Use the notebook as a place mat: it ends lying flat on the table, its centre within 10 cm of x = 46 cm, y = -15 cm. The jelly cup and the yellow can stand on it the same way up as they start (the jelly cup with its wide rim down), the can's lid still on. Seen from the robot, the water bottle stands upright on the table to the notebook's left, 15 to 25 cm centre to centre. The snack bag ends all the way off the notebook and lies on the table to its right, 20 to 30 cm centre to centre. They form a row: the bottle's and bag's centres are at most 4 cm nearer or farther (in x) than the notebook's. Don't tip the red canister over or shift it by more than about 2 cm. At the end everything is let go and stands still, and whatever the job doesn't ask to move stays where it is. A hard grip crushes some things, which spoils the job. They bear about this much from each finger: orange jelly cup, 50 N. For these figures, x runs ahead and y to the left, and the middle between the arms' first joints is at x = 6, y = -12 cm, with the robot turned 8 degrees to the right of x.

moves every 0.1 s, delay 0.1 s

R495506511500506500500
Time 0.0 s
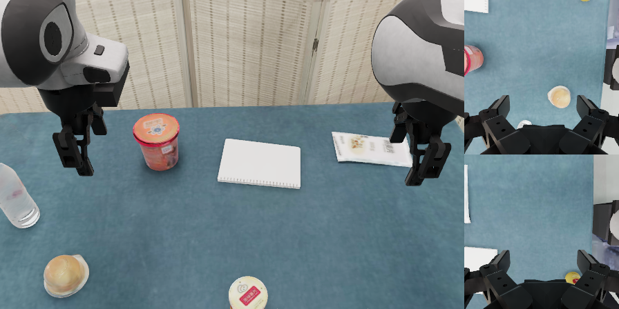C547 R569615353502600500499500400085e567530236 L444614356499600500500500400085e443530238

R490512522500511500500
R486517530500512500500
R487516529500513500500
R488513527500513500500
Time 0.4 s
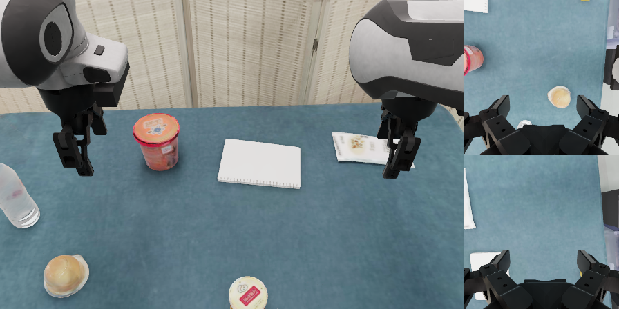C547 R564621363502600500481500402085e565525247 L444614356499600500500500400085e443530238

R488514527500513500500
R487516529500513500500
R488516528500513500500
R487514528500513500500
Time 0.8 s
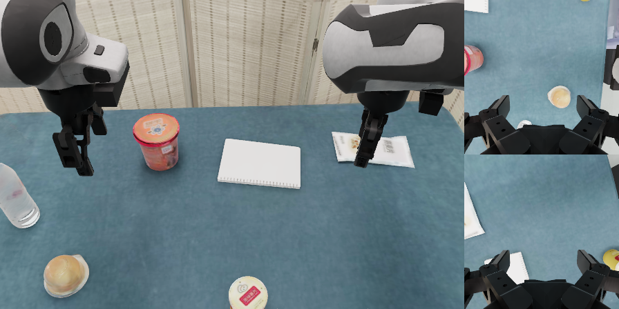C547 R559627374502600499462500408085e564522262 L444614356499600500500500400085e443530238

R487514528500513500500
R487515528500513500500
R488515528500513500500
R488515528500513499500
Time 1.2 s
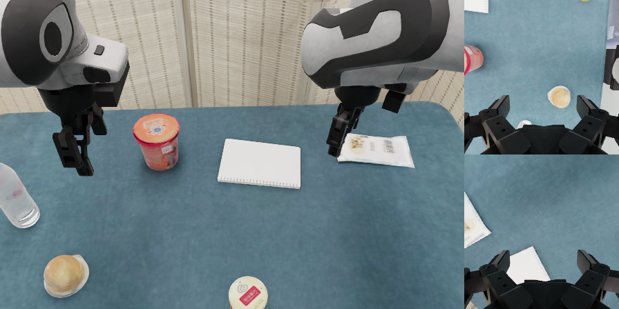C547 R553633385501600499444500417085e564522276 L444614356499600500500500400085e443530238

R488515528500513499500
R487515529500513500500
R488515529500513500500
R489515528500513499500
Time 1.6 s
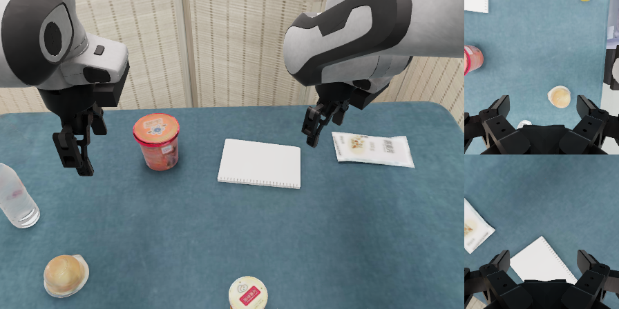C547 R548639395501600499430500429085e564524289 L444614356499600500500500400085e443530238

R488515528500513499500
R487515528500512500500
R488515529500512500500
R488515528500513500500
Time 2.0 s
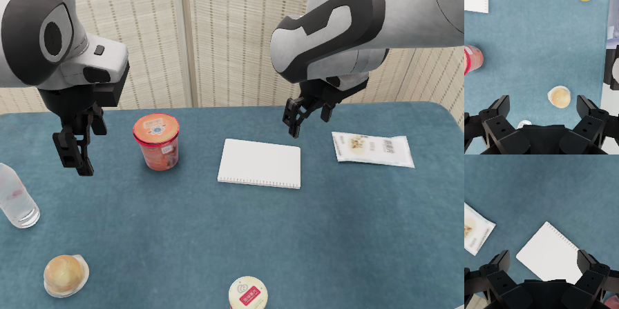C547 R542645406500600498417500444085e565528303 L444614356499600500500500400085e443530238

R487515528501513499500
R488515528501513499500
R488515528500513499500
R488516529500513500500
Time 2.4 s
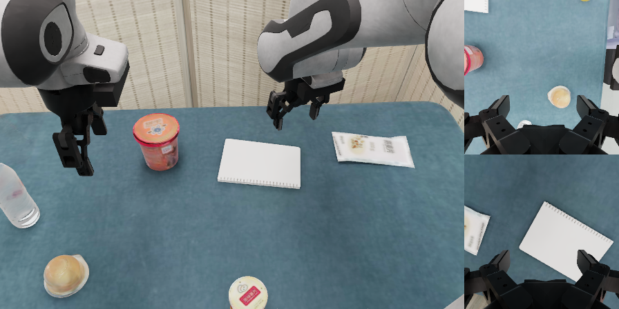C547 R536653418500600499407500464085e563535316 L444614356499600500500500400085e443530238

R488515529500513500500
R488515528500513499500
R488515527499513499500
R488515528499513499500
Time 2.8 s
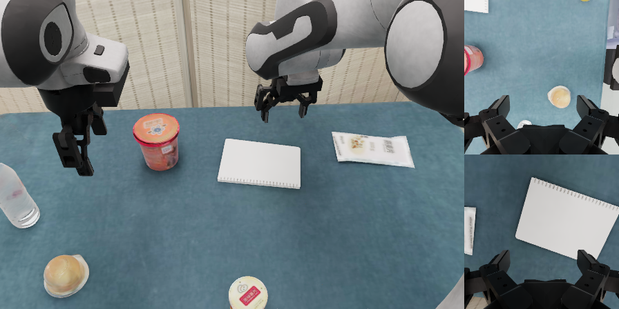C547 R530659429500600499401500484085e560544326 L444614356499600500500500400085e443530238

R488515528500513500500
R493508517500507500500
R494507514500506500500
R494507514500508500500
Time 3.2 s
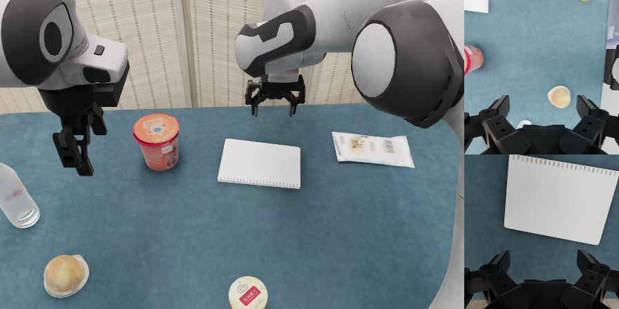C547 R526664437500600499400500497085e557552333 L444614356499600500500500400085e443530238

R492511518500507500500e484519512
R494509510499504499500e484513507
R497506505500504499500
R499506502500504500500
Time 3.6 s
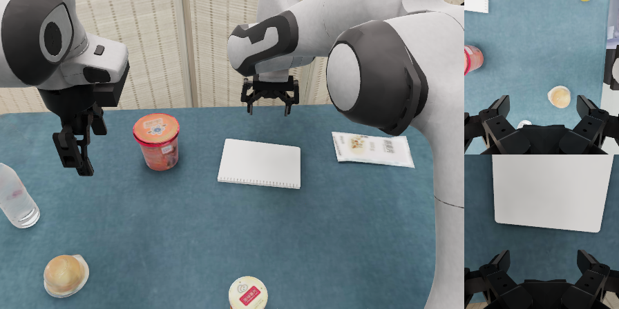C547 R523667442501600499400501507085e553557337 L444614356499600500500500400085e443530238

R501511503500504500500
R499511504500504500500e489508503
R498507504e486507501
R497505503500502500500
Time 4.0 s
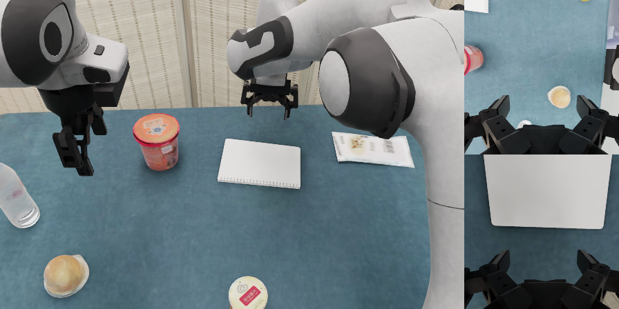C547 R524671443500600499401501511085e551559338 L444614356499600500500500400085e443530238

R499507502500503500500
R501507503500503500500
R499504502e492504500
R498501501e492502499
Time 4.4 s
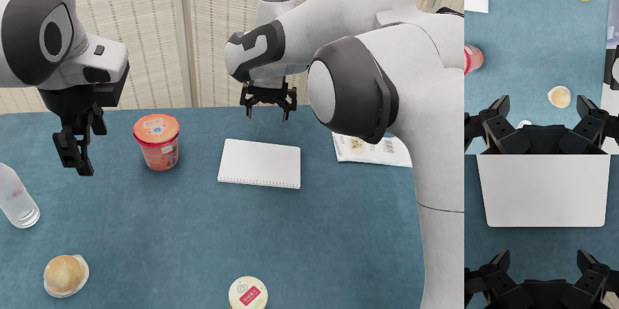C547 R523673444500600499401500515085e548560338 L444614356499600500500500400085e443530238

hold
hold
R502501501
hold
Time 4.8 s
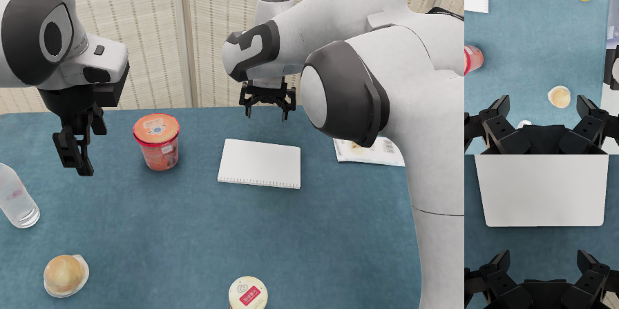C547 R523673444500600499401500515085e547561338 L444614356499600500500500400085e443530238

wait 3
R499510500
R498521500
R498528501
R498525502
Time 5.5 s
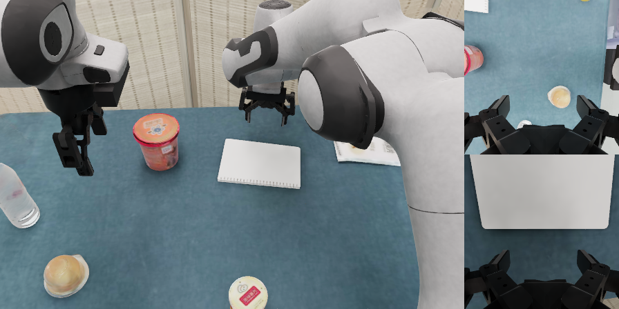C547 R523679443501600499401501515085e546563339 L444614356499600500500500400085e443530238

R499513502e488509501
R499509501e486507500
R499510501
R499513500
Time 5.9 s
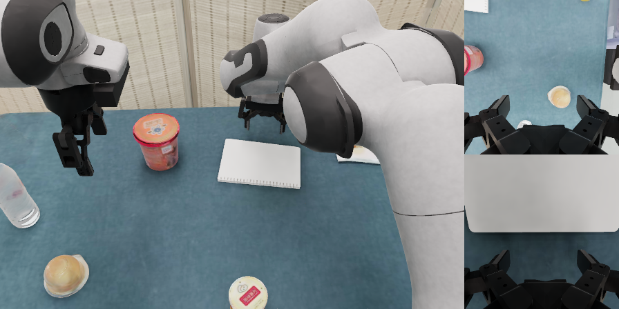C547 R522686443501600499401501515085e542568340 L444614356499600500500500400085e443530238

R502510502
R500506501
R499505500e491505499
R500507501e489506499
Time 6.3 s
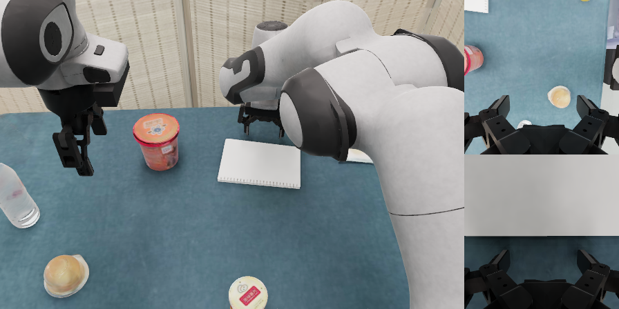C547 R522689444500600499401501515085e542570341 L444614356499600500500500400085e443530238

R500508501
R499506501
R502502501
hold
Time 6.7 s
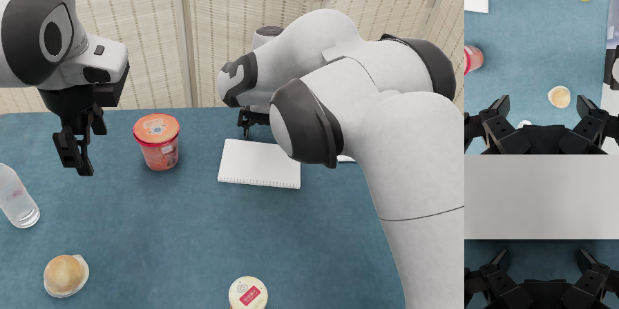C547 R522692444501600499401501515085e539572341 L444614356499600500500500400085e443530238

hold
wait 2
R498500494
R497500489
R496499483
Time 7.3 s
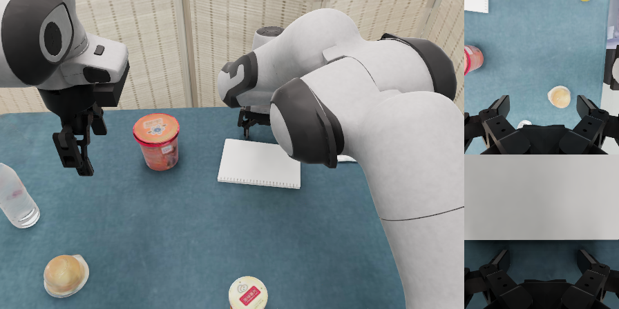C547 R522692442500600499401501515085e539570340 L444614356499600500500500400085e443530238

R496499482
R496499477500498500500
R494500472e488483485
R493500469500498500500e486481482
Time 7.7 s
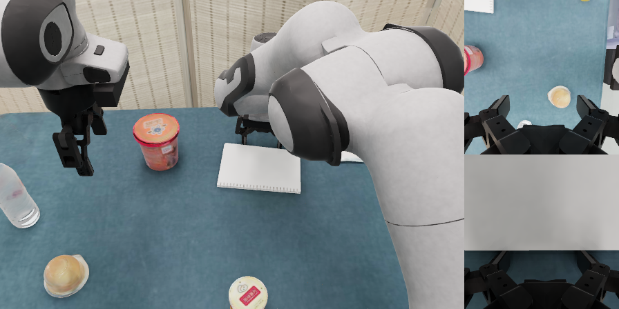C547 R520692433500600499401500513085e537564336 L444614356499600500500500400085e443530238

R493500468501497500500
R494500468501497500500
R497500468500498500500
R495500469500498500500
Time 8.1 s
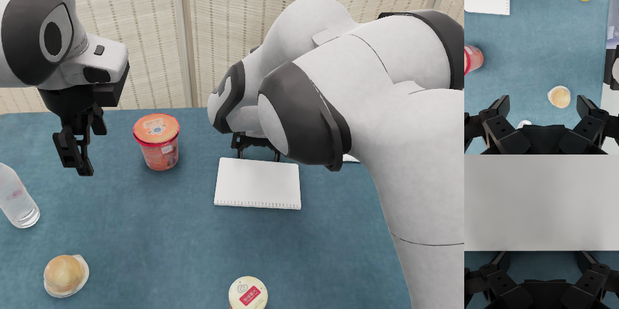C547 R518692420500600499400500509085e534557329 L444614356499600500500500400085e443530238

R494500469500497500500
R495500468
R496499468500498500500
R498499481
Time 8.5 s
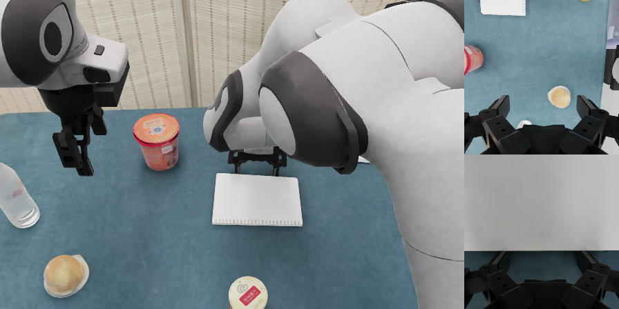C547 R516692409500600499400500506085e534552324 L444614356499600500500500400085e443530238

R498500483500498500500e495494490
R499500484e494494490
R498500479500498500500
R498500487
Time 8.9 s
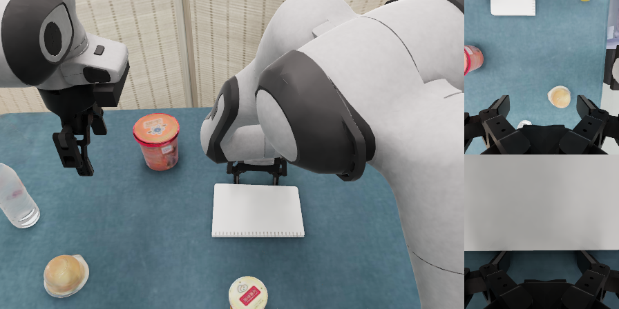C547 R515692400500600499400500503085e532548320 L444614356499600500500500400085e443530238

R500500491
R500500491500499500500
R498500489500498500500
R498500490
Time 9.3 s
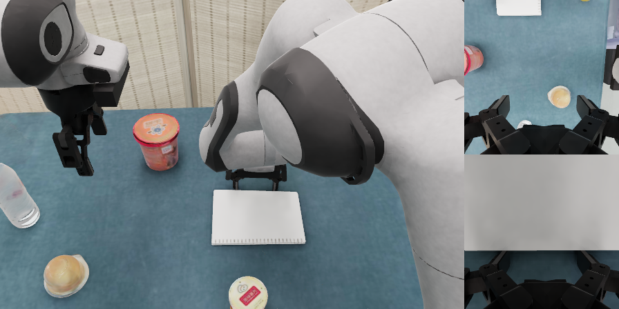C547 R514691396500600499400500501085e533546318 L444614356499600500500500400085e443530238

R499500492500498500500
R499500492
R499500491500498500500
R499500493
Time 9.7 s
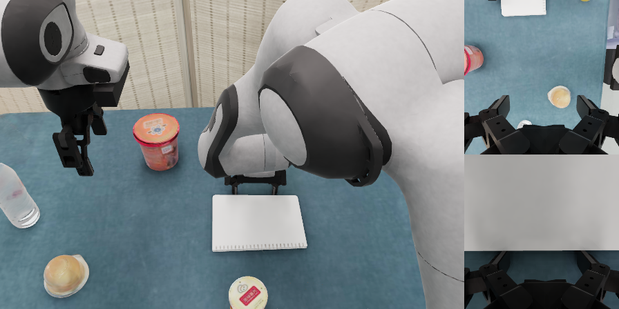C547 R514692394500600499400500499085e533545317 L444614356499600500500500400085e443530238

R500500496
hold
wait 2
R500486503499497499500
R500471507499493499500
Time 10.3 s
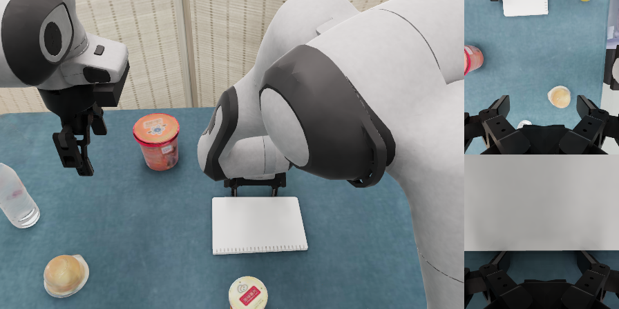C547 R514691393500600499400500497085e533544316 L444614356499600500500500400085e443530238

R499465497499492500500
R499471482498492500500
R498487469499492499500
R496492469499493499500
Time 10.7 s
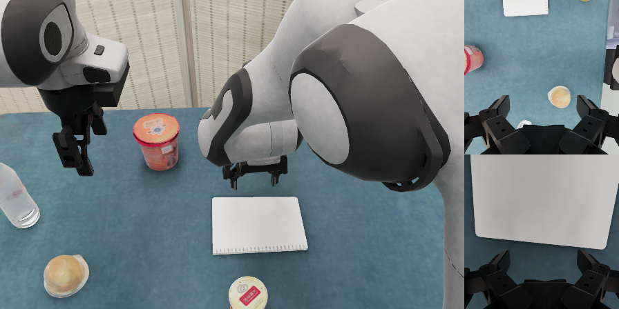C547 R513679388501600497401500483085e539537308 L444614356499600500500500400085e443530238

R497493470500493499500
R499492470500493499500
R498491469500493500500
R497492469499493500500
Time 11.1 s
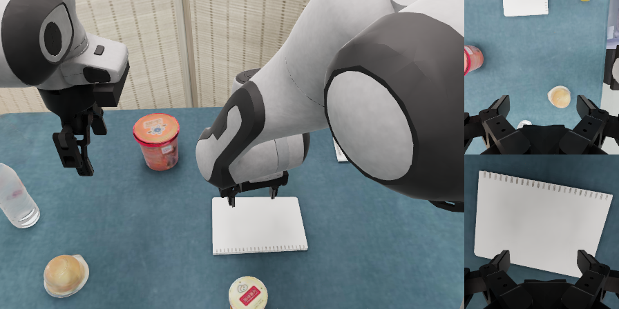C547 R512676376502600496403501474085e542532302 L444614356499600500500500400085e443530238

R497492470499493499500
R497492470499493499500
R497492469499493499500
R498492469499493500500
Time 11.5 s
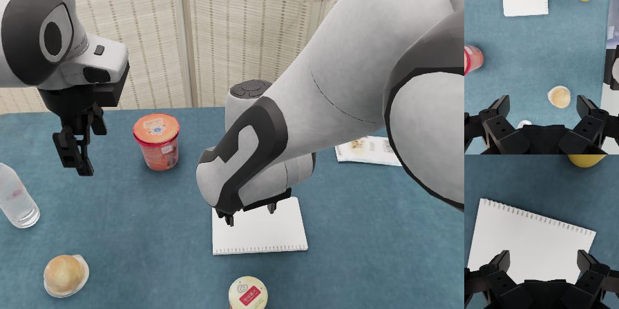C547 R510673361503600495408501462085e549527294 L444614356499600500500500400085e443530238

R498492469499494500500
R497492469499494500500
R496492469499493499500
R496492469499493499500
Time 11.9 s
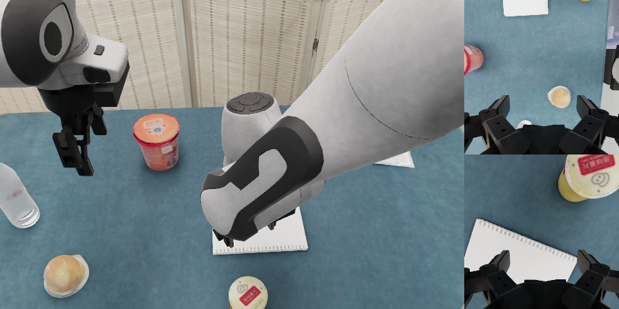C547 R510669348504600493412501452085e557524287 L444614356499600500500500400085e443530238

R497492469500493499500
R497492470500493500500
R497492469499493500500
R497492470499494500500
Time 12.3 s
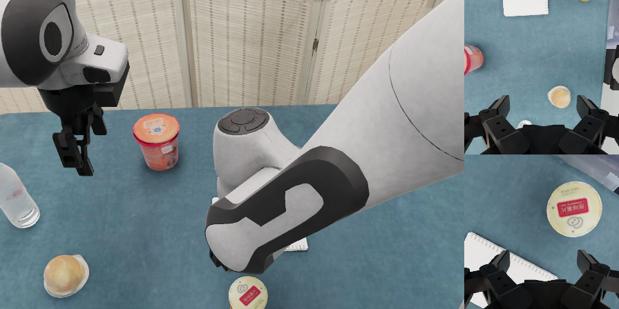C547 R508666335505600493418500443085e564522281 L444614356499600500500500400085e443530238

R498494483499496499500
R499496486500497499500
R498497485499496499500
R497496481499496500500
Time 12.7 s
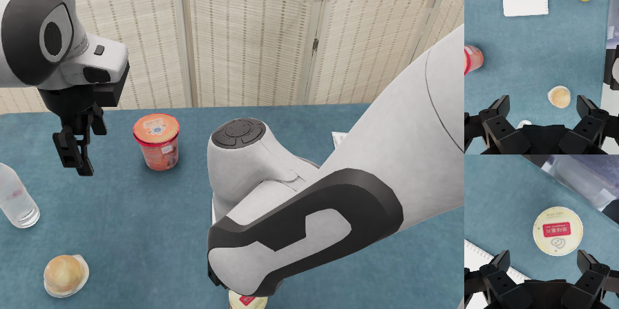C547 R508665329507599493422501438085e568522277 L444614356499600500500500400085e443530238

R499495487
R500501493500498500500e498500494
R500507494e492500498
R499509495500498500500
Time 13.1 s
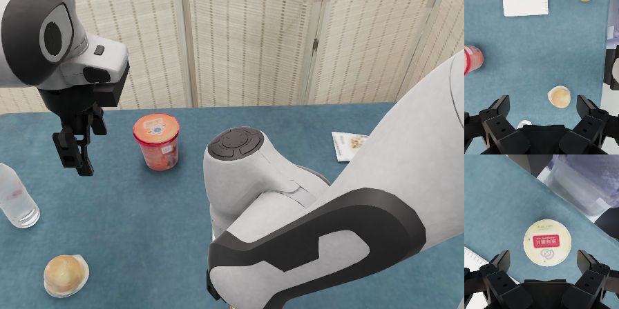C547 R508664323507599492424501435085e571522274 L444614356499600500500500400085e443530238

R499507497500498500500
R499505497499498500500
R499506496499498500500
R500507496
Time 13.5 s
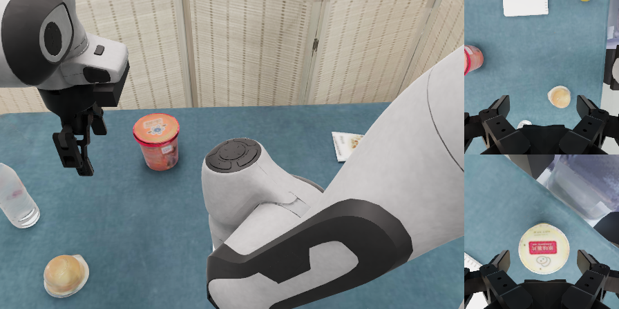C547 R508667322508599492426501432085e568522275 L444614356499600500500500400085e443530238

R500504498
hold
hold
hold
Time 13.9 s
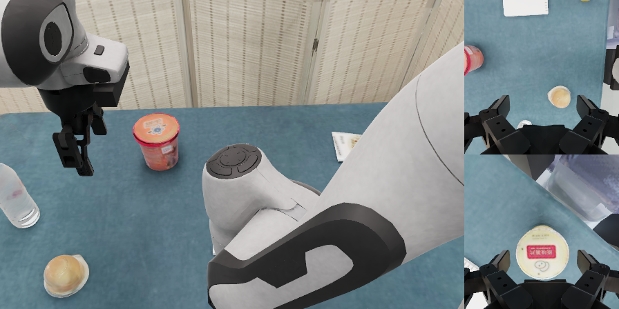C547 R508668321508599492427500432085e565522277 L444614356499600500500500400085e443530238

R499508501
R500517502
R501525501
R501525499
R500518498
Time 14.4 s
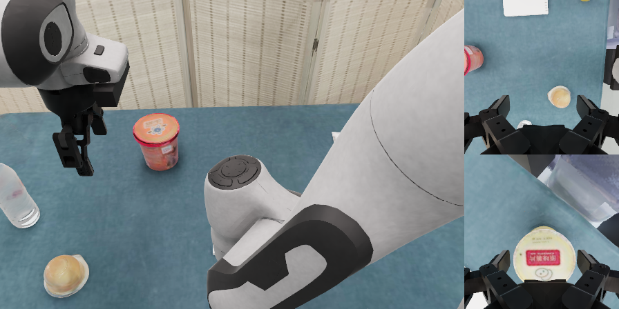C547 R508675321508599492427500432085e560522280 L444614356499600500500500400085e443530238

R500513499
R500506500500499501460
R500502500500499501460
R500499500500500500460
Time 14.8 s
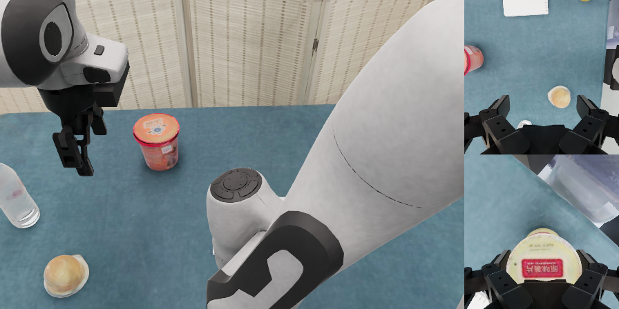C547 R508680321507599492427500432073e554524283 L444614356499600500500500400085e443530238

R500499500500500500460
R500498500500500500460
R500498500500500500460
R500493500500500500460
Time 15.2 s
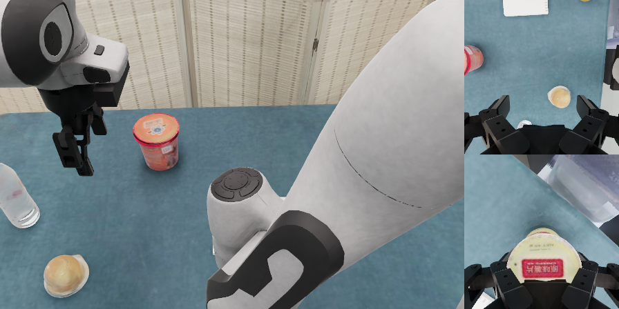C547 R508679321507599492427500432064e556523282 L444614356499600500500500400085e443530238

R501490500
R501482500
R502478500
R501485500
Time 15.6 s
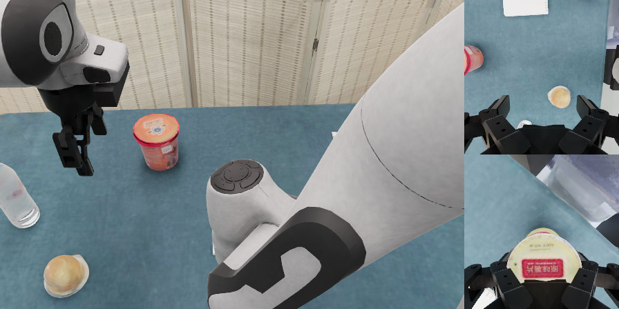C547 R508674321507599492427499432064e560522280 L444614356499600500500500400085e443530238

R501495499
R501503499
R500502501
hold
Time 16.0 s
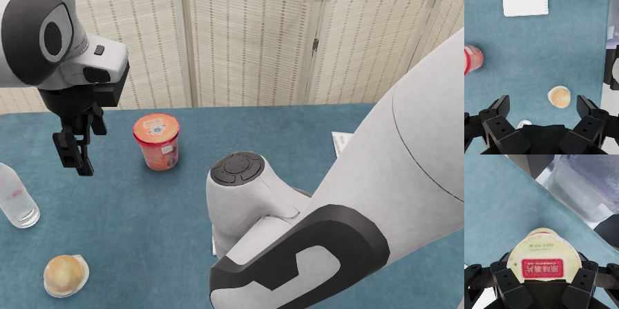C547 R508672320507599491427499432064e564522278 L444614356499600500500500400085e443530238

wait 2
R505500513
R511500525
R515500534
R514501532
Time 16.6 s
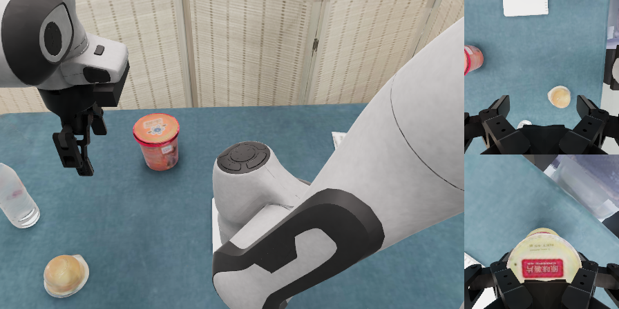C547 R512672329507599492427500432064e563522280 L444614356499600500500500400085e443530238

R511500530
R512500530
R513500531
R514500530
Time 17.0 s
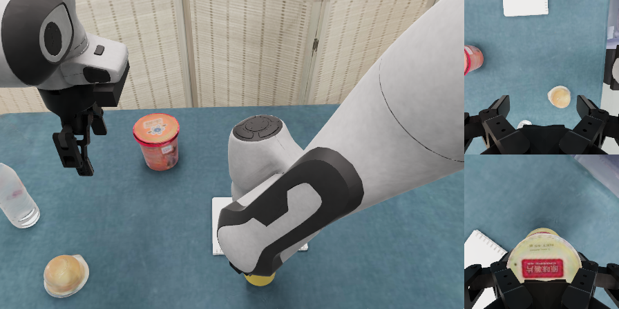C547 R516672341507599492427500432064e560523284 L444614356499600500500500400085e443530238

R513500530
R512500530
R512500530
R512500530
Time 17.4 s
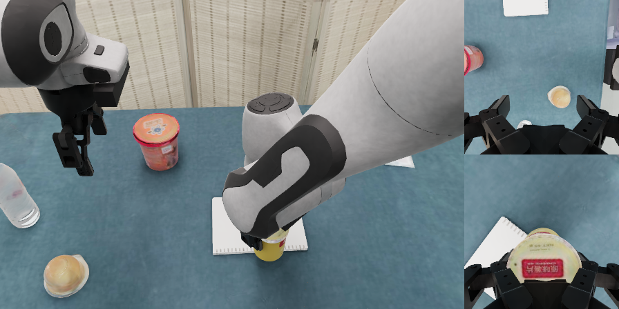C547 R522672356507599492427500432064e556525290 L444614356499600500500500400085e443530238

R512500530
R511500529
R506500517
R505501514
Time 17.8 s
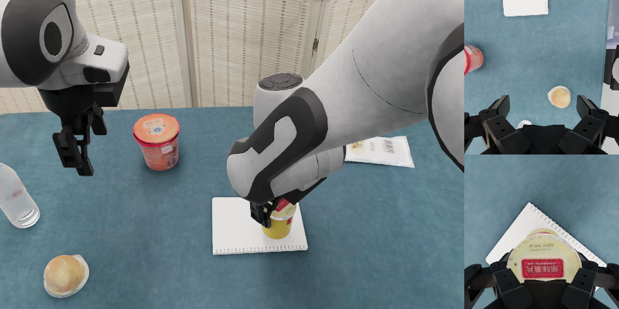C547 R526672366507599492427500432064e553526295 L444614356499600500500500400085e443530238

R505501514
R507502517
R505502512
R501505505
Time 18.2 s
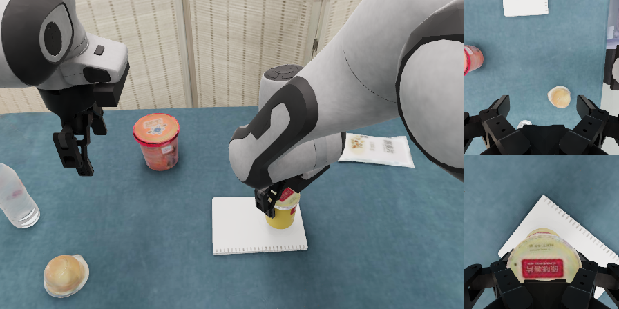C547 R528673373508599492427500432064e551528299 L444614356499600500500500400085e443530238

R500507502
R500509502
R499508502
R499507502
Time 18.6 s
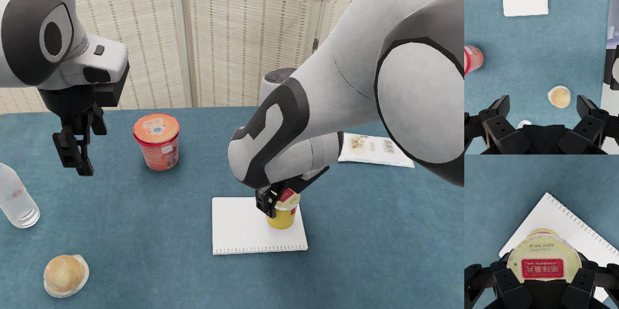C547 R528675374508599492427500432064e549529301 L444614356499600500500500400085e443530238

R500506502
R500504501
R499503501
R499501500500500500521
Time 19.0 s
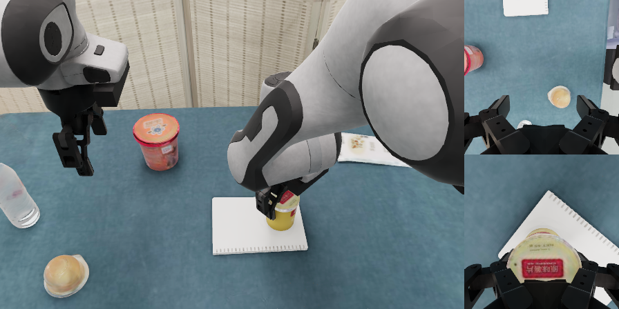C547 R529678374508599492427500432064e548530302 L444614356499600500500500400085e443530238

R499501500500500500521
R499500500500500500521
R499500500500500500515
R499500500500500500506
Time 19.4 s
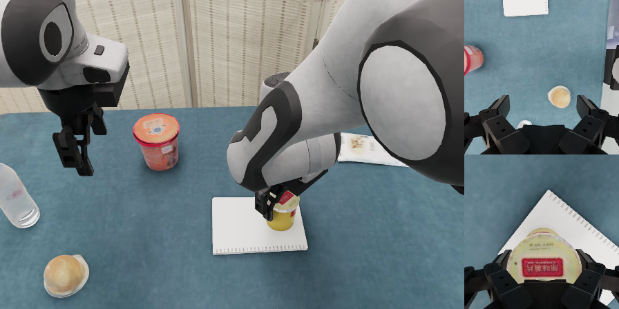C547 R529678374508599492427500432085e547530302 L444614356499600500500500400085e443530238

hold
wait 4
R499485501
R498470502
R500454505501500501500
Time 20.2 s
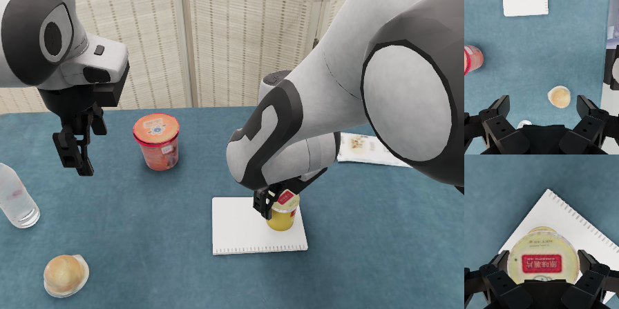C547 R528675375508599492427500432085e549530301 L444614356499600500500500400085e443530238

R503451506
R514468512
R520484517500500500500
R526502521
